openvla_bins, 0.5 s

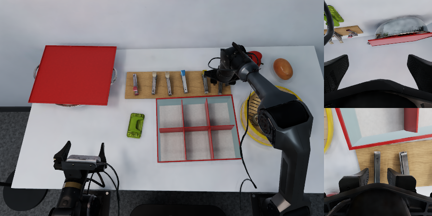R 232 -101 911, 8 26 96, -99 -10 11, 39. L -242 122 732, 1 -71 70, -100 -6 -4, 100. Camera 854, -5 -38 -92

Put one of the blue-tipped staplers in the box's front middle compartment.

127 129 128 128 128 127 67 128 128 128 128 128 128 255
